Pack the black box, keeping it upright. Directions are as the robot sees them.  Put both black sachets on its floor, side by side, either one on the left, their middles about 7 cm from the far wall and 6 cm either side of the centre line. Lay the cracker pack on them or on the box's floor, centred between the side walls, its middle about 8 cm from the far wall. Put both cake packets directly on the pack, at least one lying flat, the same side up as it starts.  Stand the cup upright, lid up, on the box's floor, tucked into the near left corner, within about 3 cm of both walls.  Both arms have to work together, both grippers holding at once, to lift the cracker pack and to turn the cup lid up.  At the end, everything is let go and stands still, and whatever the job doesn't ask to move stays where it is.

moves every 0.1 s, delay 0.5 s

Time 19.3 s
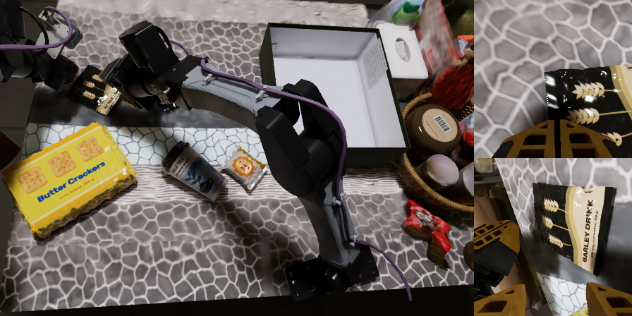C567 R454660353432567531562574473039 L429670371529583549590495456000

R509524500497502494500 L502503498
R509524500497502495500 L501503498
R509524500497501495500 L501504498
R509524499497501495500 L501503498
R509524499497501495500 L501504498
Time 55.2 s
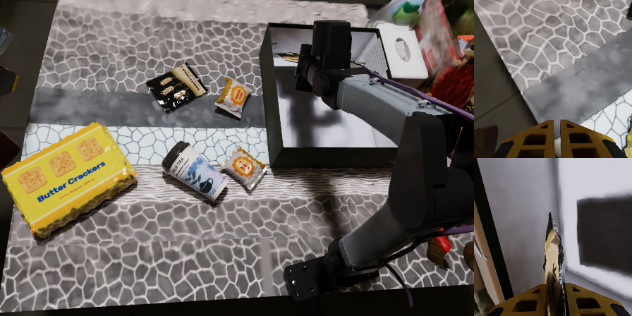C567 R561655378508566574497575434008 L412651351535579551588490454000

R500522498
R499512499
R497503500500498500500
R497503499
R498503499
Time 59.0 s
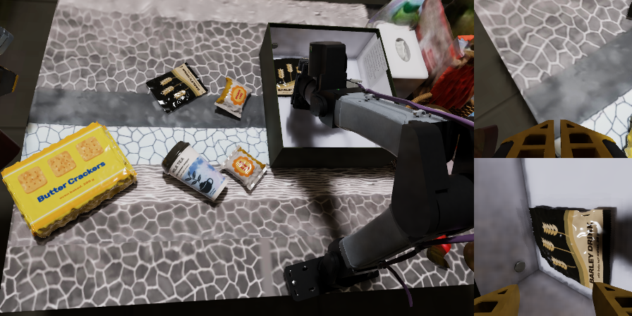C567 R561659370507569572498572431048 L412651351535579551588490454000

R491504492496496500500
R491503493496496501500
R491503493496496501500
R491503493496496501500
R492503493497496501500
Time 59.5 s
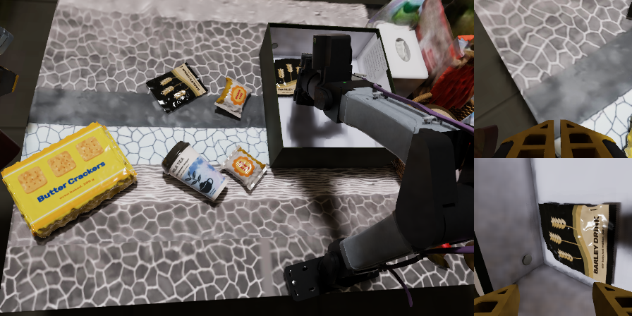C567 R561656369507571570499571429048 L412651351535579551588490454000

R492502494497496501500
R493502495498497500500
R493501495498497500500
R494501495498498500500
R495501495498498500500
R495501495
R495501495
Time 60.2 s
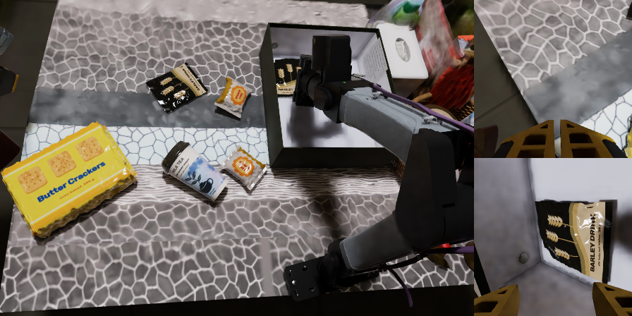C567 R560657369506572570499570428048 L412651351535579551588490454000

R495501495
R495501495
R496501496
R496501496
R498500497
R498499498
R498499498
R498499498
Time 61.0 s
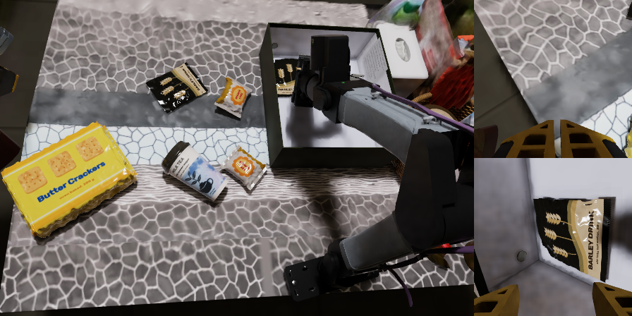C567 R559657368505572569500569428048 L412651351535579551588490454000

R498498499
R498498499
R499498499
R499498499
R499498500
R499498499
R495487499499493497507
R491475498498487494507
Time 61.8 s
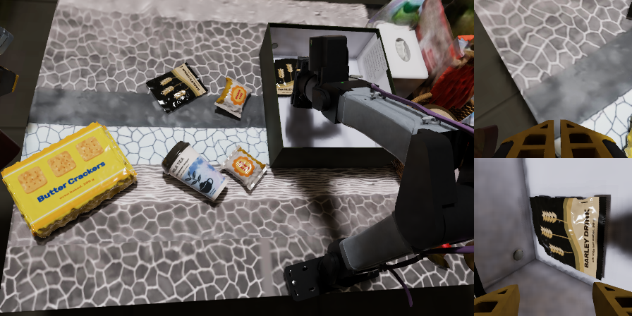C567 R559658368505573568501568427048 L412651351535579551588490454000

R486466499498481491500
R483462499499477489500
R482468496497475487500
R482474493495474486500
R481480492494474486500
R480483493494474486500
R478489493493473486500
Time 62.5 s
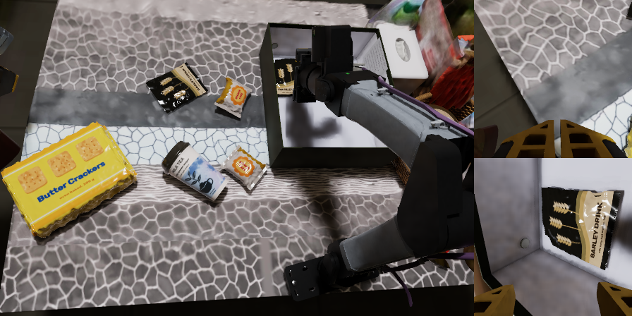C567 R557651368501573568513568427055 L412651351535579551588490454000

R476495495492473486500
R474501496492473486500
R472507496492473485500
R470510495493473486500
R469508496494473487500
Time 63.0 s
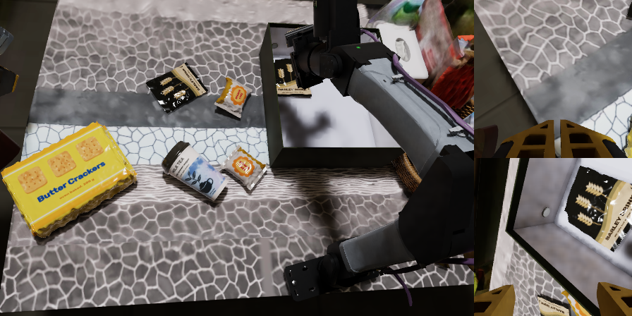C567 R548637368492575566547561436055 L412651351535579551588490454000

R468511497496473487500
R468515498496474487500
R467521498497474488500
R467524501498473489500
R468525503500473490500
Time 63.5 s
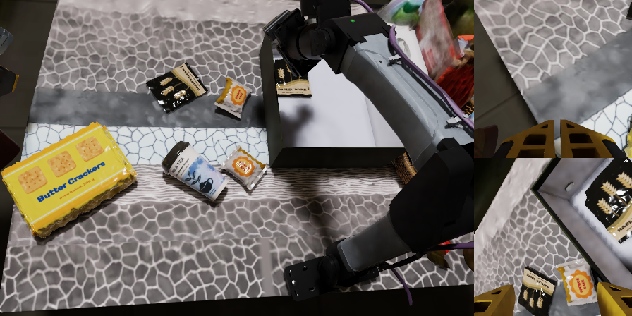C567 R538633367485578560572551452055 L412651351535579551588490454000

R468524506502473490500
R467525507504473491500
R466524509505473492500
R466526510505473493500
R466526511506473494500
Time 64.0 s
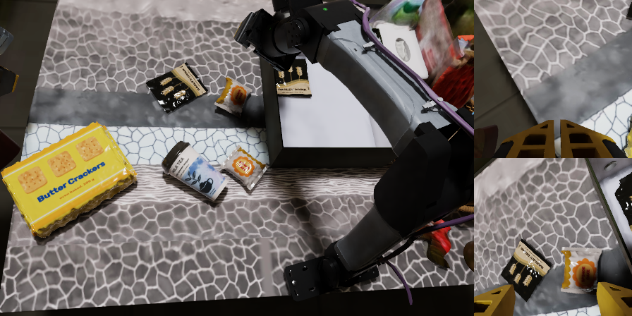C567 R525635366478582553590539478055 L412651351535579551588490454000

R466526510506472494500
R466527509506472494500
R465527509507472495500
R466528508507472495500
R466528508507471495500
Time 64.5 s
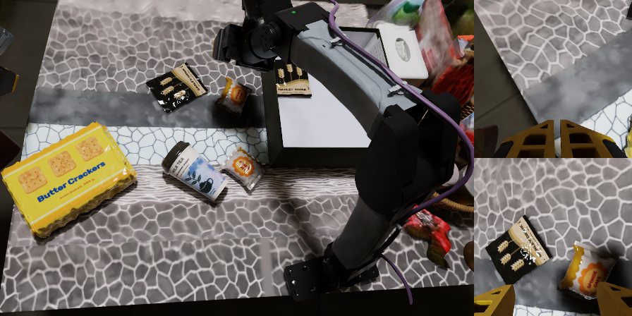C567 R515644365472584546596527509055 L412651351535579551588490454000

R465527508507471496500
R465527507506471496500
R465528505506472496500
R465529502504471496500
R468529499503472495500
